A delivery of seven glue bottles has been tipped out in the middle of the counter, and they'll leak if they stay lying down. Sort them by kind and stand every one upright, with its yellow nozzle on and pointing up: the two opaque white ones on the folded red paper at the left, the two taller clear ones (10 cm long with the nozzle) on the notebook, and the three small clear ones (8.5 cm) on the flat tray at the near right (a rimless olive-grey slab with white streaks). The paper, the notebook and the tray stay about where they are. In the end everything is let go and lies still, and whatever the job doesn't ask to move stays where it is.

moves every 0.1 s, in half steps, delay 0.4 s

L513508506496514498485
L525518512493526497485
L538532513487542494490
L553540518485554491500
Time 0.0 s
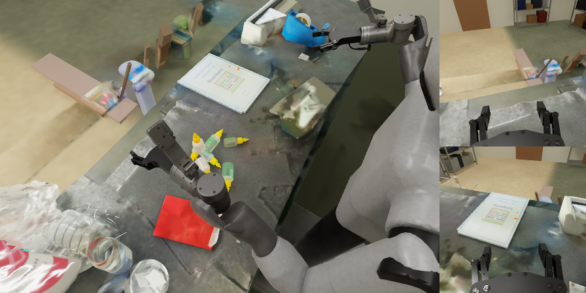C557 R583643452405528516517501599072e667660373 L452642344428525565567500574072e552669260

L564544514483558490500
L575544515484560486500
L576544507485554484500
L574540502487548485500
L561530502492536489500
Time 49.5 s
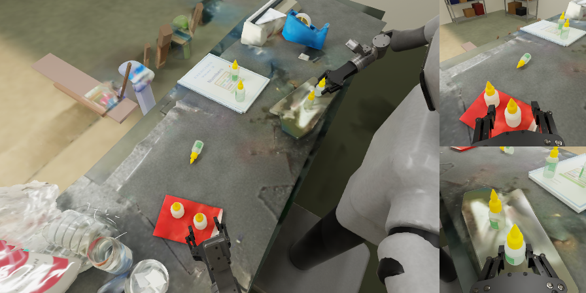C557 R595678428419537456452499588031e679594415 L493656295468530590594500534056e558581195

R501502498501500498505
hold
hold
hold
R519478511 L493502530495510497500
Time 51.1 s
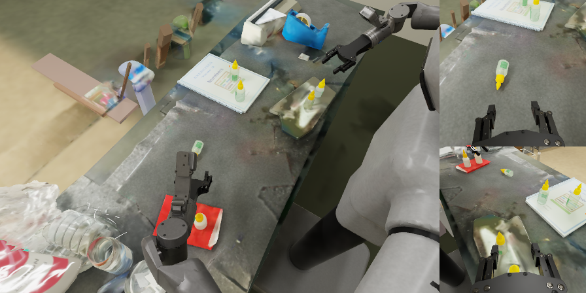C557 R594649427418538456452500588051e691586402 L485665337511554583599498488056e521608215

L491506533495504502500
L497502512
L496500498
hold
hold
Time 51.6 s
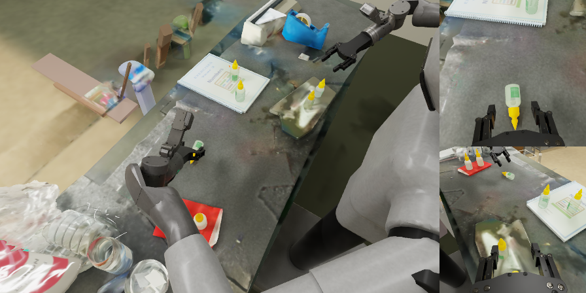C557 R593647427419538456452500588051e691586401 L482671360523565572595500469056e506617243

hold
L503520508
L506540516
L514560522
L516566523
L513554519
L508538515
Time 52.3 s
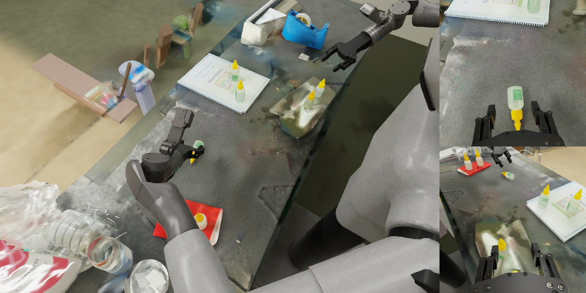C557 R593647427419538456452500588051e691586401 L481673362523566572595501469056e505618245

L502520510500500500460
L502510505500502500460
L501504503500500500470
L502502501500500500486
L502502501500500500485
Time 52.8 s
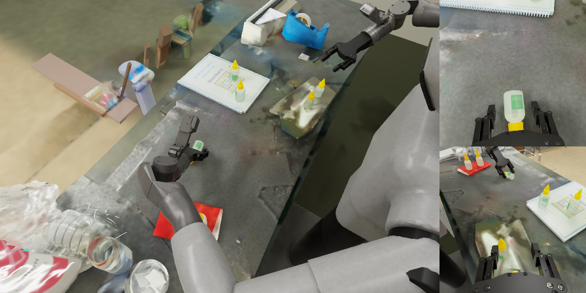C557 R593647427419538456452500588051e691586401 L484684367523566572595500469050e506622250

L502502501500500500485
hold
L504474500501502503490
L508446502502504505490
L524432511510522525490
L543436520517536543490
L562454523519544549490
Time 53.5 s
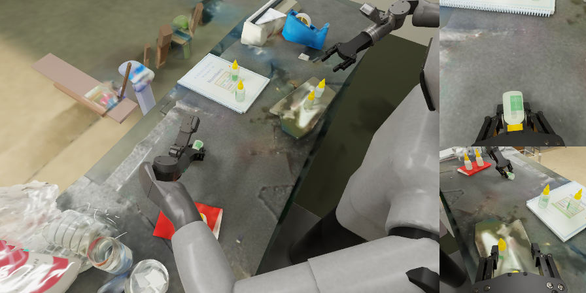C557 R593647427419538456452500588051e691586401 L484685367523566571595501468030e506622250

L567466522519544549490
L569476523519544549490
L570478524518544551490
L572480525519546549490
L575482524519546549490e499506506
